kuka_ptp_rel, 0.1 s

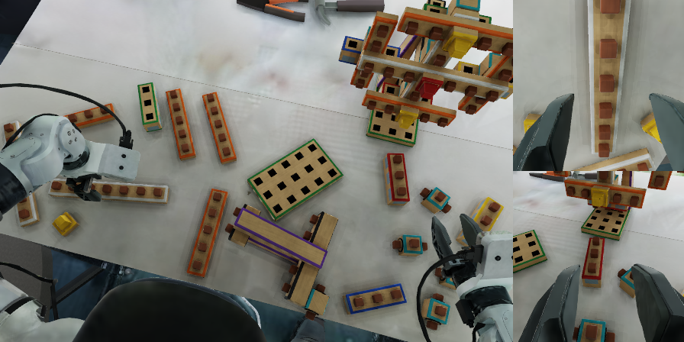R joints -33 -107 83 -15 96 -44 11, 296 -279 142, 90 29 -32, 30 -95 -1, 39. L joints -86 89 -93 0 -20 23 -67, 253 291 58, -2 -2 -100, -99 -16 3, 55. Camera 90 -33 687, 37 9 -92, 24 -97 0

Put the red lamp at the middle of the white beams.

R: GRIP(39.1)
L: PTP_REL {A1 2.86, A2 0.29, A3 4.69, A4 -0.39, A5 1.64, A6 0.28, A7 -1.95}
L: GRIP(55.8)
